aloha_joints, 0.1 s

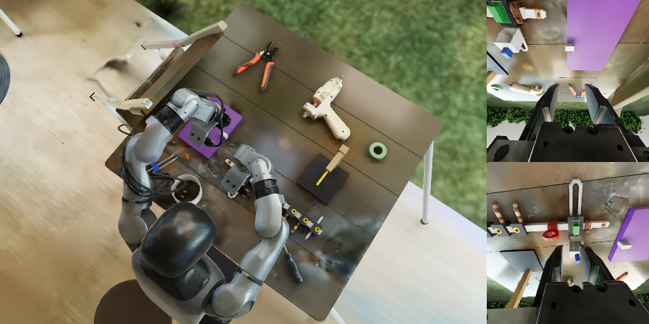R joints -116 -17 88 44 3 -36 79, 316 38 96, 12 -1 -99, 8 100 0, 24. L joints -132 54 -123 46 26 -71 -26, 374 189 148, 36 1 -93, -2 100 0, 41. Camera 51 -151 1237, 23 19 -96, 61 -79 -1
[-2.297, 0.935, -2.143, 0.810, 0.459, -1.231, -0.461, 0.50, -2.033, -0.292, 1.537, 0.772, 0.055, -0.629, 1.380, 0.29]

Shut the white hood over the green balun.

[-2.294, 0.933, -2.148, 0.829, 0.468, -1.238, -0.459, 0.49, -2.023, -0.471, 1.533, 0.549, 0.174, -0.453, 1.372, 0.30]
